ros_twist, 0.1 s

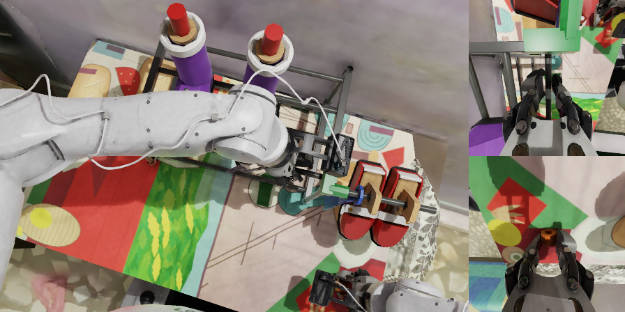R 202 -277 17, 0 25 -97, 100 1 0, 29. L 392 -84 210, 3 -47 -88, -100 -5 0, 12. Camera 221 -5 960, 21 7 -98, 30 -95 0

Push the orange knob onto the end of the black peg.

right_twist: {linear: {x: 0.005, y: -0.005, z: 0.107}, angular: {x: -0.01, y: -0.03, z: -0.02}}
right_gripper: {position: 0.000}
left_twist: {linear: {x: 0.000, y: 0.000, z: 0.000}, angular: {x: 0.00, y: 0.00, z: 0.00}}
left_gripper: {position: 0.000}
